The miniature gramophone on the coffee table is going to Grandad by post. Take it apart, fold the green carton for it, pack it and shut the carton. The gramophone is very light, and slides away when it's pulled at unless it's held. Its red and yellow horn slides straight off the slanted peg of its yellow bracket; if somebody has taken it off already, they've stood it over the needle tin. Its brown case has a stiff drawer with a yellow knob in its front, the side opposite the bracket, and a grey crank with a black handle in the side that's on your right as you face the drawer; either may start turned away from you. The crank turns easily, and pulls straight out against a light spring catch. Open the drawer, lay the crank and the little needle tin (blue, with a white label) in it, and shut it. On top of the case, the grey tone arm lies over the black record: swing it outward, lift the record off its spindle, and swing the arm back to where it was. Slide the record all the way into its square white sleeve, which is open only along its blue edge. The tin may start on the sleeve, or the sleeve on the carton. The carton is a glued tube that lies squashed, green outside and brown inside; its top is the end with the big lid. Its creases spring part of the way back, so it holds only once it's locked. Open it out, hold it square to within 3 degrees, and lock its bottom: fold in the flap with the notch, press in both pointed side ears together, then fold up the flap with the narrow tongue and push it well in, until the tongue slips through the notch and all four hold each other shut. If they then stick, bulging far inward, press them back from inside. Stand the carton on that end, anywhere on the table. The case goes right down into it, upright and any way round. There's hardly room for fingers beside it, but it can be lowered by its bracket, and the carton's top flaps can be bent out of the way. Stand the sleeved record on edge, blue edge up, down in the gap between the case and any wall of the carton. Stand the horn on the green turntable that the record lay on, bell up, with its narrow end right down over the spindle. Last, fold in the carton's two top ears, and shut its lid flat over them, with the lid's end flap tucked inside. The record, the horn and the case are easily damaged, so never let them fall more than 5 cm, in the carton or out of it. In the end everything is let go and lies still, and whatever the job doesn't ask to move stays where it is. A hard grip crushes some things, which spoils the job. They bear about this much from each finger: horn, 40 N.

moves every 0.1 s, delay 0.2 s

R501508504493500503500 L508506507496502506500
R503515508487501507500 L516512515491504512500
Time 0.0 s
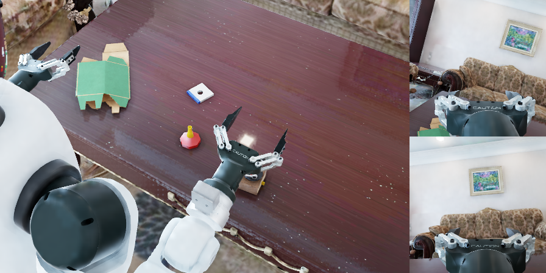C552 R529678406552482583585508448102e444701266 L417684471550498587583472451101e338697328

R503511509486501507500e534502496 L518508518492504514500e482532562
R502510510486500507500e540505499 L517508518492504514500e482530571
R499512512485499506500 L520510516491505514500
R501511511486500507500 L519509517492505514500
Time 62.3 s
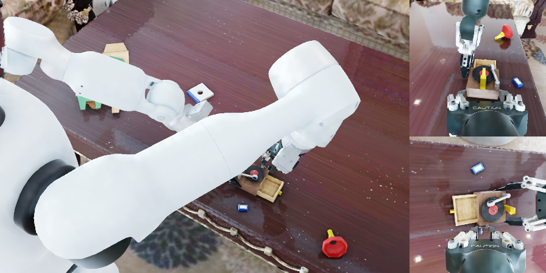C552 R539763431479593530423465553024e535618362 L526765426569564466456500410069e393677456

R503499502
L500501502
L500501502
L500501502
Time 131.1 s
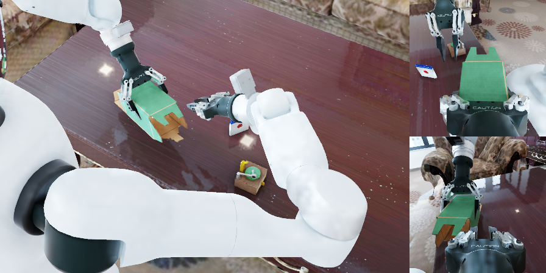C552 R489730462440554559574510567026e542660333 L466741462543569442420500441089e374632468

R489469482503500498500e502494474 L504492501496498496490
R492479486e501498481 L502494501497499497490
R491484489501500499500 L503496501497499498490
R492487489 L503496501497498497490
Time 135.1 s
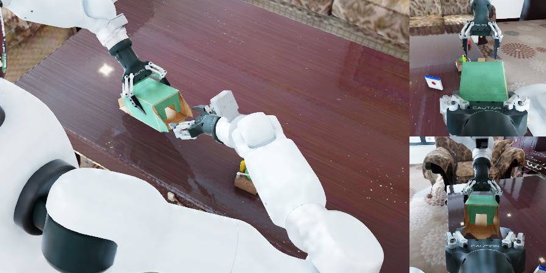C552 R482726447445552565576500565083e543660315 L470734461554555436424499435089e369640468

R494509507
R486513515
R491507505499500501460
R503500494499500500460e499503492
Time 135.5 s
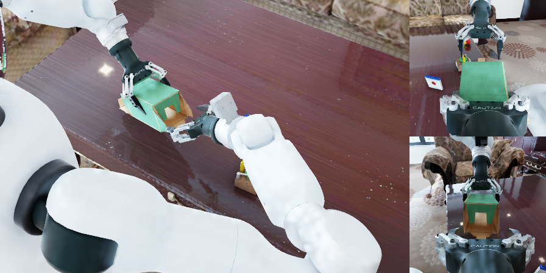C552 R481729449445552565576499564101e542661316 L470734461554555436424499435089e369640468

R502501497499500500460e498505496
R493504506500500501464
R487508511500500501476
R487509513500500500488
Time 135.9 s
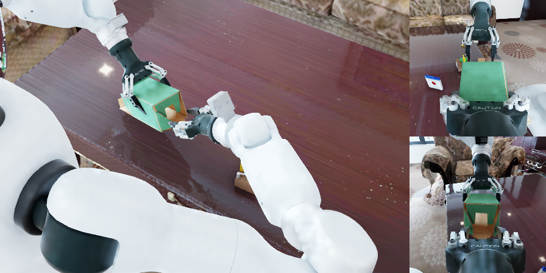C552 R480729450445553565577500564055e542663317 L470734461554555436424500435089e369640468

R491507508
R496504502
R507496489
R516489479
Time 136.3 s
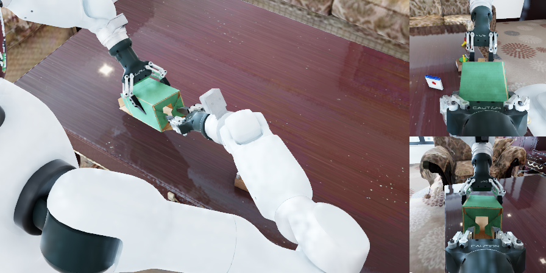C552 R476731454445552565577499564037e541665321 L470734461554555436424500435089e369640468

R513491485
R511491486500499501463
R515489478500499501463
R516493485500501500476
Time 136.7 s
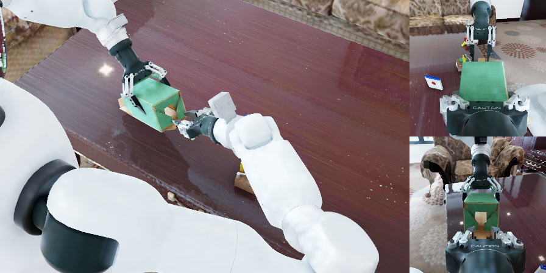C552 R481728447445553565576500565031e542662315 L470734461554555436424500435089e369640468

R509503488500500500495
R508511486
R509521487e496507491
R505526492e496512497
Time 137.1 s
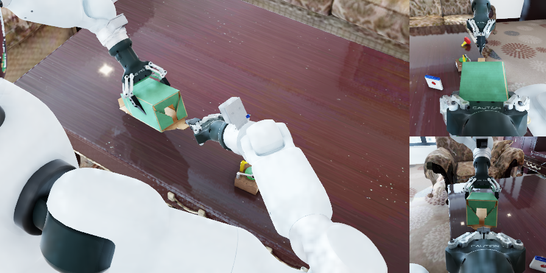C552 R487727441445552565576500565000e542659309 L470734461554555436424500435089e369640468

R494519505
R486513515
R484495516
R488482512
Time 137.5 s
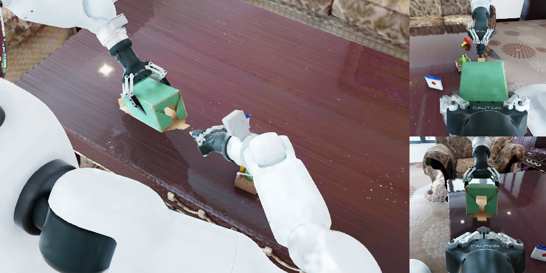C552 R487734441445553565576500564000e541662309 L470734461554555436424500435089e369640468

R488478514
R484482516
R484491515
R484494516
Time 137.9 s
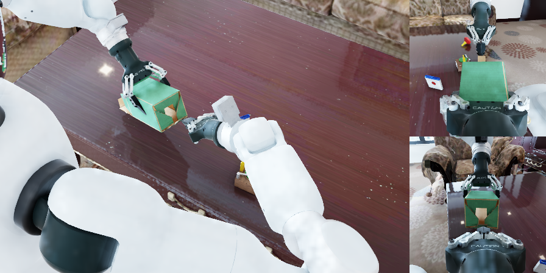C552 R483730446446553565577500564000e541663313 L470734461554555436424500435089e369640468

R486499514
R489502512e496512511
R490505511e495513510
R490507510
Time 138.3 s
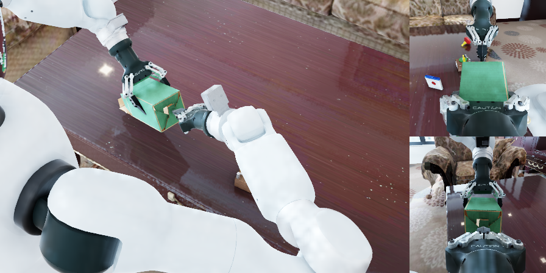C552 R477727452445553565576500565000e541666319 L470734461554555436424499435089e369640468

R492506507
R494505505
R496504502
R498504500
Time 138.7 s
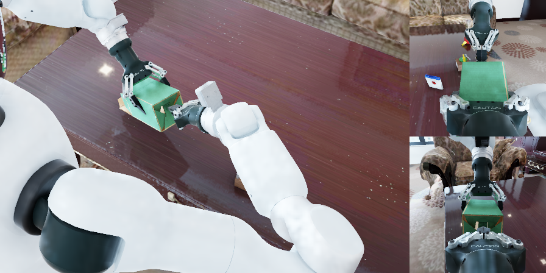C552 R474729456445553565576500565000e540669323 L469734461554555436424500435089e369640468

R507502490
R513501483
R514500482
R508501485
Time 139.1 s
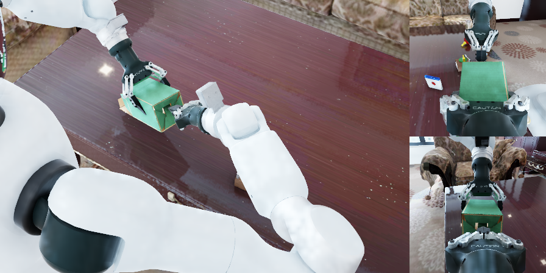C552 R476729455445553565576500565000e540669322 L470734461554555436424499435089e369640468

R507502488
R506504490
R504504491
R503504492
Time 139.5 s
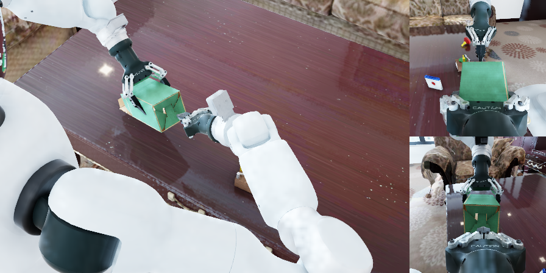C552 R480729449445553565577500564000e541666316 L470734461554555436424499435089e369640468

R503503493
R503503493
R503504493
R502504493
